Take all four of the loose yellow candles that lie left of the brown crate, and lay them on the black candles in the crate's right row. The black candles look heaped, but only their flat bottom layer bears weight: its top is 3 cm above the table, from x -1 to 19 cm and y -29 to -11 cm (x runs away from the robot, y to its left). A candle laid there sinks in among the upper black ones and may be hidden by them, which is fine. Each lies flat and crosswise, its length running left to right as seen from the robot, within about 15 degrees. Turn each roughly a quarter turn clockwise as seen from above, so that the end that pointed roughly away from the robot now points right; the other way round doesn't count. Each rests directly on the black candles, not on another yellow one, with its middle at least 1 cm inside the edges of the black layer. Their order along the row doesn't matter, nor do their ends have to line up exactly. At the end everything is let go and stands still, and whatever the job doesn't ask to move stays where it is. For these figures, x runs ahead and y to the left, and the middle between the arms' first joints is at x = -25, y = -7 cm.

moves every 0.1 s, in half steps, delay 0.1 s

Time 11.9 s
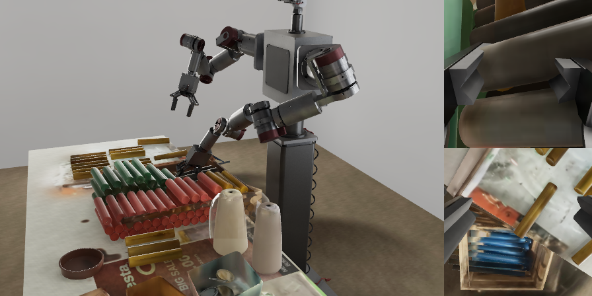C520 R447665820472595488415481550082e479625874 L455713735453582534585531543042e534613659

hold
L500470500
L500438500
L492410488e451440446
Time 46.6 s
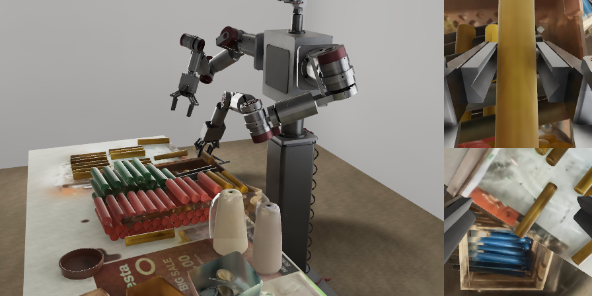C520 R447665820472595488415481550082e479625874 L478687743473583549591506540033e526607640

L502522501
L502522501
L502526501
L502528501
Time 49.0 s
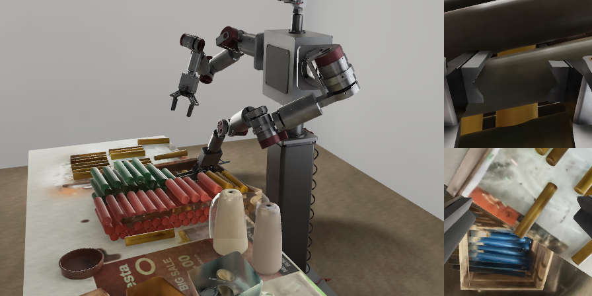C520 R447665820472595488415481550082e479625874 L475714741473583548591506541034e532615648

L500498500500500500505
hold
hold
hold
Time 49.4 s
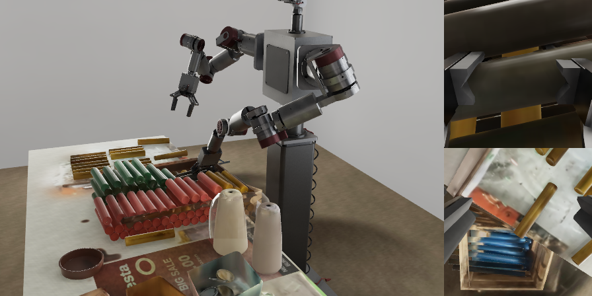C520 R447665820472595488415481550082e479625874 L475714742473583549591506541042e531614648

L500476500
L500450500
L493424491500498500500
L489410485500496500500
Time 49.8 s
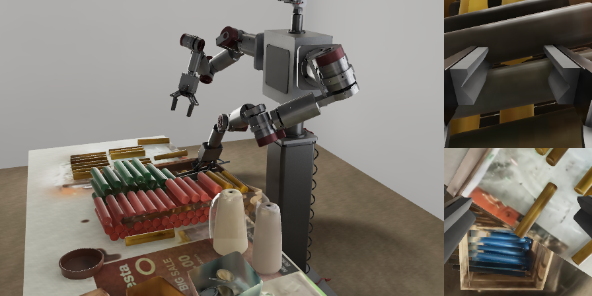C520 R447665820472595488415481550082e479625874 L476707742473583549591505542042e529612645

L480414464500490500500
L471424443501482498500
L468434429501478496500
L468440425504476495500
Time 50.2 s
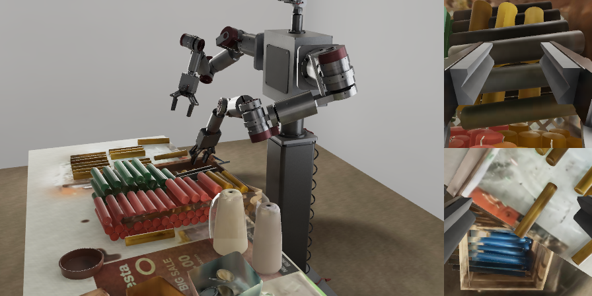C520 R447665820472595488415481550082e479625874 L472688732470584546585501553042e524603633

L467442422504476495500
L469442423503474497500e494466439
L468442425503474497500
L466440424503478497500
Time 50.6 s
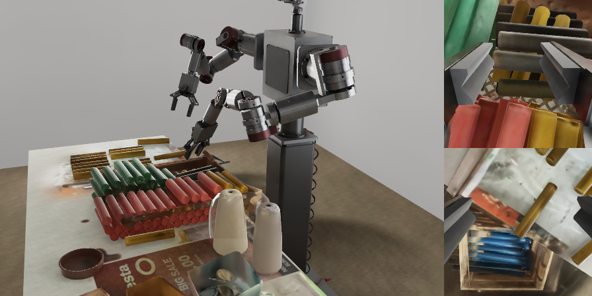C520 R447665820472595488415481550082e479625874 L467678719465583543575497566042e523599622

L481466456503486497500
L493490486
hold
hold
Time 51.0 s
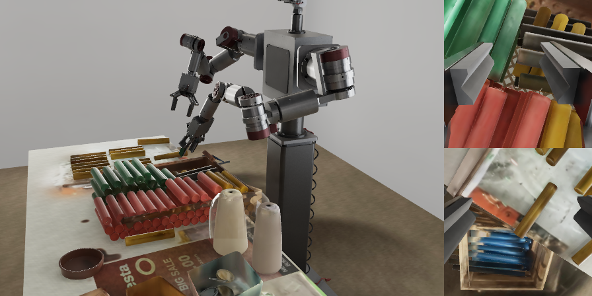C520 R447665820472595488415481550082e479625874 L463672710462583541569495572042e524596615

hold
L491500490503494499500e504508495
L469496464512476496500e517528474
L443498421522454494500e535554451
L424508363527436492500e555572434
L419522306528422490500e574580422
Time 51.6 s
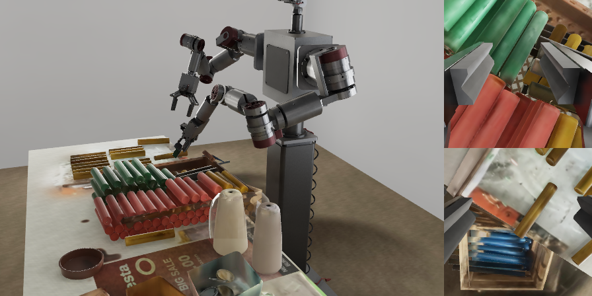C520 R447665820472595488415481550082e479625874 L454669700455579541550484585042e529603608

L432540252526414489500e590578420
L461554223519414490500e600568424
L491556229512422492500e595550437
L511546274507438494500e577534453
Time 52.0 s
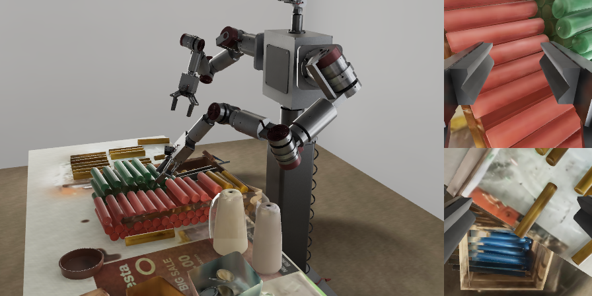C520 R447665820472595488415481550082e479625874 L440676649439576522490465593042e545617593

L518532354501462496500e550518473
L512516444499486497500e519506490
L504504489
hold
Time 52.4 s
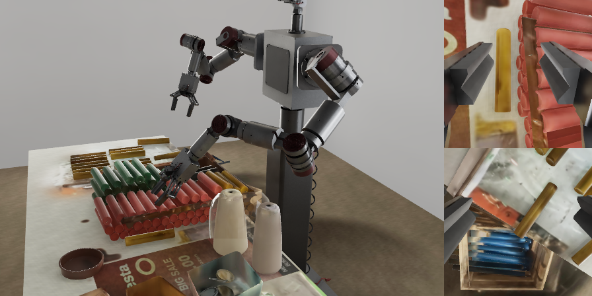C520 R447665820472595488415481550082e479625874 L442681623438578508467464588042e555621587

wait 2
L495512502e499504504
L483540504502500501500e495512517
L473572508504500500500e492522531
L472596510e490526541
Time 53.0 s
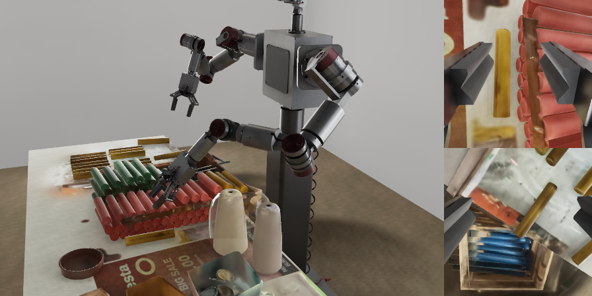C520 R447665820472595488415481550082e479625874 L439686623437577509467463587042e554622590

L478600511e491526544
L487584512e495524539
L494554509499500502500e498516525
L500522506e501506509
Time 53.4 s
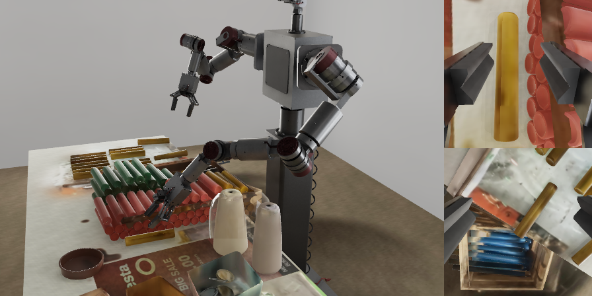C520 R447665820472595488415481550082e479625874 L435704624437577509467463587042e552627597

L502506501
hold
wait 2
L499510502
L499520502
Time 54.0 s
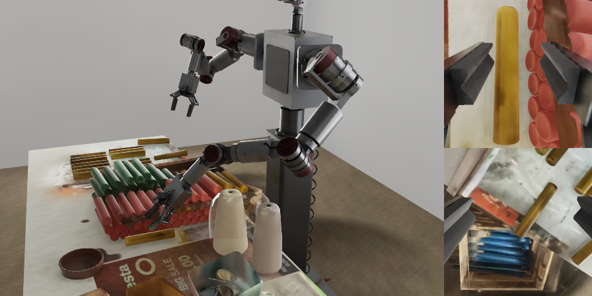C520 R447665820472595488415481550082e479625874 L435706625437577509467463587042e553628599

L500522504498500499500
L500522504
L500522504496500499500
L500522504
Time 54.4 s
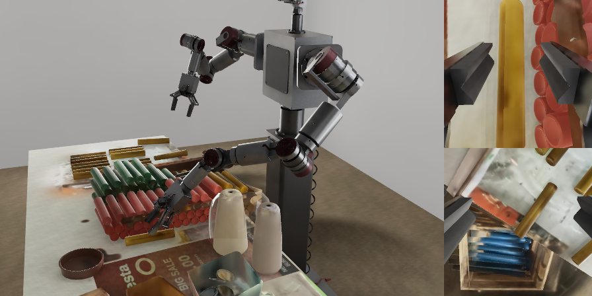C520 R447665820472595488415481550082e479625874 L435711625437577508467464587042e552629601

L500522506
L500522504
L500522504
L499520504
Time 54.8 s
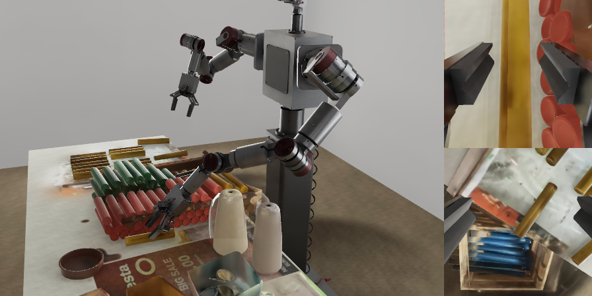C520 R447665820472595488415481550082e479625874 L435716626437578507467465588042e551630604

L499516504
L499514502
L501510496
L504506491
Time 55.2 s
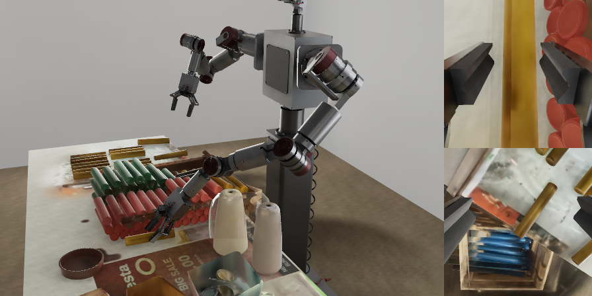C520 R447665820472595488415481550082e479625874 L435719626437578507467465588042e551631606

L507508488498500499500
L505508487
L504506491487500495500
L503506493478500491500
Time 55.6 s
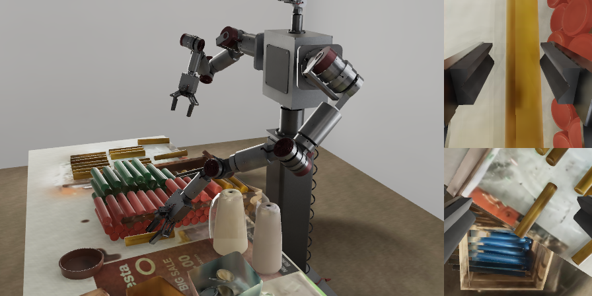C520 R447665820472595488415481550082e479625874 L435720624438578506467467588042e551631607

L501506496470500488500
L498504499468500487500
L496500505481502493480
L494496509496502500480
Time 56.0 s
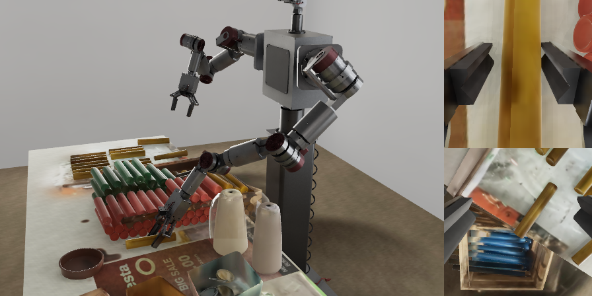C520 R447665820472595488415481550082e479625874 L437723622445583490464488593038e545629614

L497498503499500502489
L500500500500500500490
L500500500500500500490
L501500498500500500490
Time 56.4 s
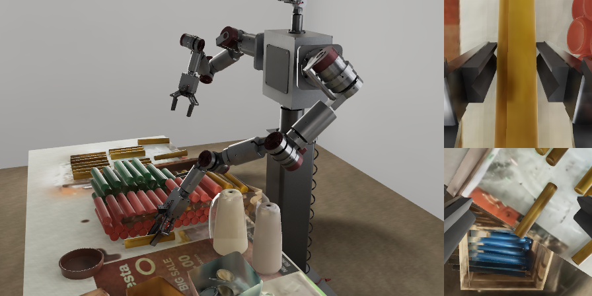C520 R447665820472595488415481550082e479625874 L436722623445583488465489593033e545629615

L500468500
L500438500
L499410497
L498390495
L499384504500502500490
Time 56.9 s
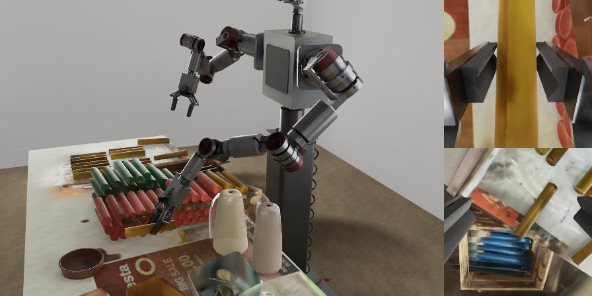C520 R447665820472595488415481550082e479625874 L437709624445583489465490593033e545627609

L503388510500504500490
L508400538499514502490
L516414562499524502490
L521426577500528500490
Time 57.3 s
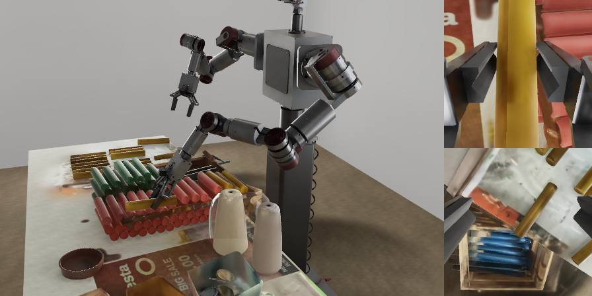C520 R447665820472595488415481550082e479625874 L439687629444583493472490596033e543621603

L523430583500530500490
L524430585502530501490
L526430586502530501490
L525430588500530500490
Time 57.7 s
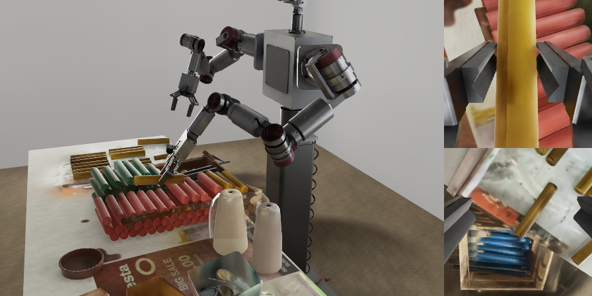C520 R447665820472595488415481550082e479625874 L445672647445583506495490599033e540618602

L523430587499530502490
L512458550501518503490
L501486513
hold
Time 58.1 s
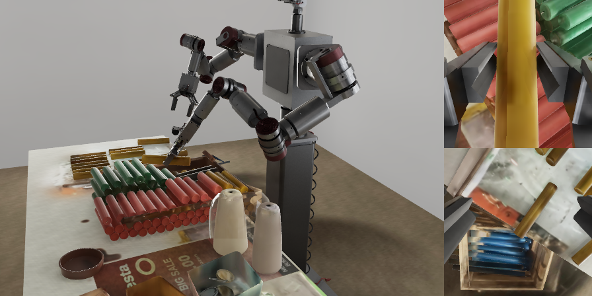C520 R447665820472595488415481550082e479625874 L449662661446583515511489599033e536614603

hold
hold
L505508526499508497490e494498509
L520530594498530495490e484496528
L544552673499556493490e474494554
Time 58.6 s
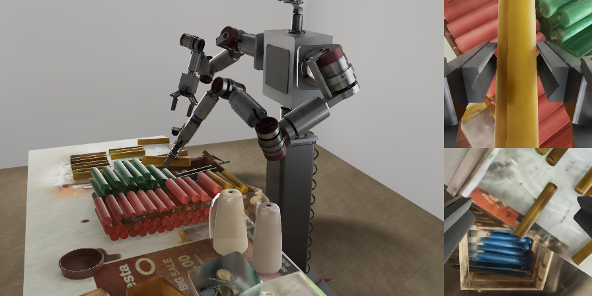C520 R447665820472595488415481550082e479625874 L449664665448584517517490598033e535613606

L575566726501572492490e467492575
L600568749502580494490e467488592
L616562741505580498490e470484600
L620552716506572500490e477480599
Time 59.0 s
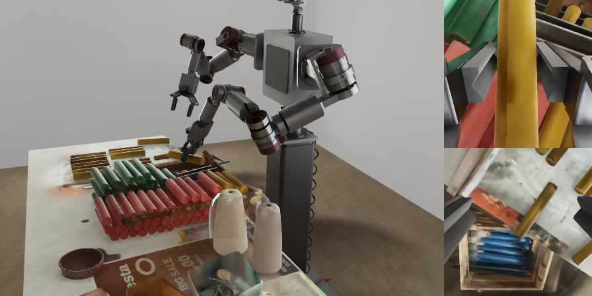C520 R447665820472595488415481550082e479625874 L467678711468585541565489575033e529611621

L605540674505560504490e485480591
L582526628504546506490e492484572
L547514575505524504490e497490544
L518504531502508501490e500496517
